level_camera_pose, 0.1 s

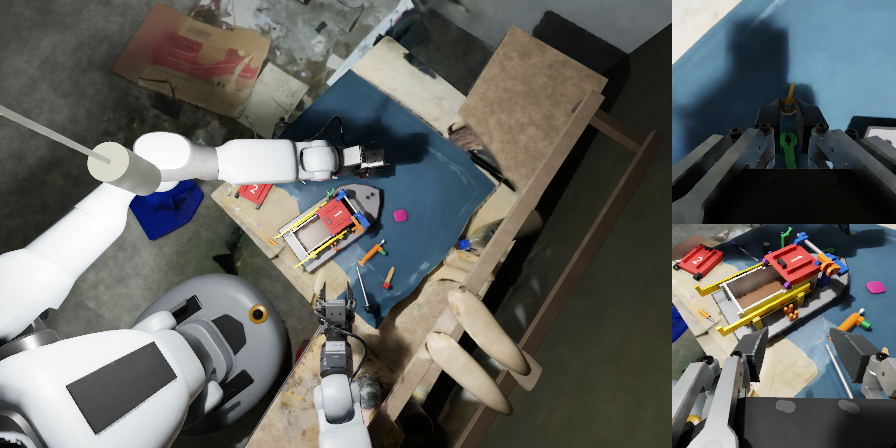R 4 952 -39, 0 62 78, 100 -2 2, 60. L 147 1047 331, 65 74 20, 12 16 -98, 16. Camera 1087, 0 99 13, 100 0 0
R501738240500562578600498502060 L537762333565574520512516402016

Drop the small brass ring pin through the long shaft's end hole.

L537758334564571529508531405000
